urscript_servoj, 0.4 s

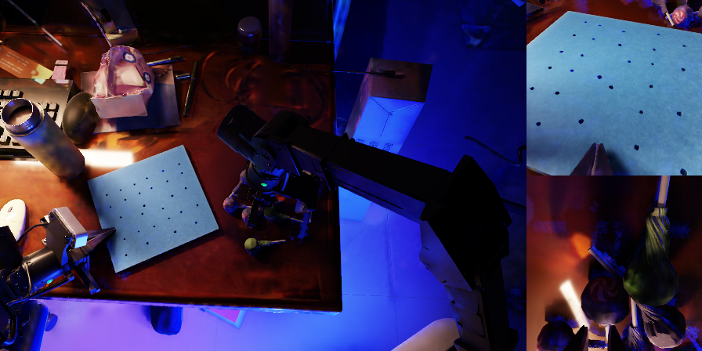R joints 18 120 95 -52 -4 154, 426 -139 29, 15 13 -98, -72 69 -2, 14. L joints -4 138 94 -18 64 59, 496 122 17, 17 -91 -38, -98 -19 1, 0. Camera 158 -3 766, 36 -21 -91, -51 -86 0
servoj([0.3200, 2.0971, 1.6553, -0.9017, -0.0721, 2.6903]) # right
rq_move(214) # right
servoj([-0.0667, 2.4051, 1.6464, -0.3068, 1.1125, 1.0373]) # left
rq_move(255) # left

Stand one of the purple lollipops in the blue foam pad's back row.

servoj([0.3183, 2.1045, 1.5874, -0.7948, -0.1079, 2.6948]) # right
rq_move(255) # right
servoj([-0.0672, 2.4087, 1.6447, -0.3163, 1.0976, 1.0392]) # left
